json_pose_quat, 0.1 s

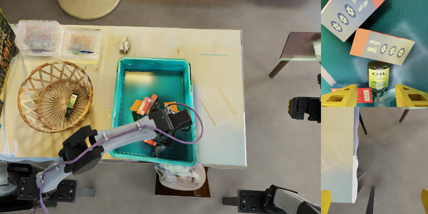R 274 -438 312, 44 3 -90, 3 -100 -2, 93. L 215 -3 34, 4 0 -100, -38 -92 -2, 36. Camera -7 -13 1116, 30 2 -95, 6 -100 0
{"right": {"position": [0.274, -0.438, 0.312], "rotation": [0.012, -0.973, -0.013, -0.228], "gripper": 0.093}, "left": {"position": [0.215, -0.003, 0.034], "rotation": [0.005, -0.981, 0.195, -0.021], "gripper": 0.036}}

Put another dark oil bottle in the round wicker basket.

{"left": {"position": [0.221, -0.004, 0.026], "rotation": [0.002, -0.981, 0.192, -0.028]}}
